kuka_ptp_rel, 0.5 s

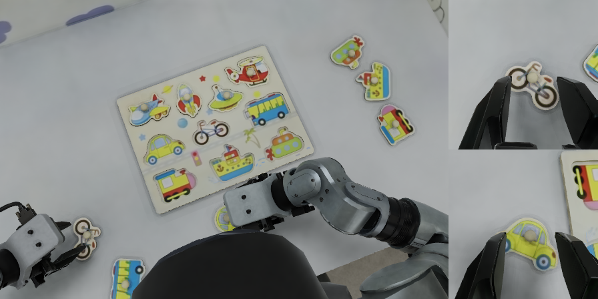R joints -19 -41 30 -44 -3 49 61, 156 -31 53, 1 67 -74, 100 -3 -1, 39. L joints 3 64 12 -8 -13 13 -75, 203 226 53, 19 -59 -78, -95 -30 0, 39. Camera 107 3 712, 23 -8 -97, -32 -95 0

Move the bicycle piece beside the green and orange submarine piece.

R: PTP_REL {A1 1.08, A2 3.04, A3 4.83, A4 10.78, A5 -2.90, A6 -10.00, A7 -4.12}
R: GRIP(25.2)
L: PTP_REL {A1 -3.84, A2 -4.16, A3 -6.95, A4 6.63, A5 4.35, A6 -5.00, A7 2.85}
L: GRIP(25.8)
